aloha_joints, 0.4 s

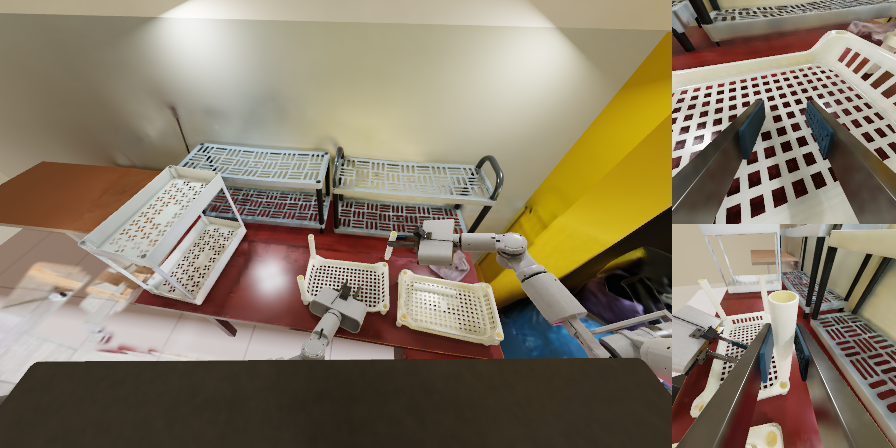R joints -68 60 71 -74 98 63 -79, 519 -189 206, 33 85 -40, 93 -36 0, 19. L joints -86 -113 150 -49 81 39 -85, 441 -61 31, 77 -37 -53, -43 -90 0, 42. Torso joints 269. Base. Camera 62 3 808, 66 -1 -75, -1 -100 0
[-1.507, -1.975, 2.625, -0.861, 1.409, 0.682, -1.484, 0.44, -1.191, 1.046, 1.232, -1.299, 1.715, 1.091, -1.374, 0.20, 0.269, 0.000, 0.000, 0.000]

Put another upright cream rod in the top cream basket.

[-1.505, -1.973, 2.624, -0.861, 1.405, 0.683, -1.480, 0.44, -1.108, 0.962, 1.143, -1.440, 1.551, 1.129, -1.101, 0.00, 0.269, 0.000, 0.000, 0.000]
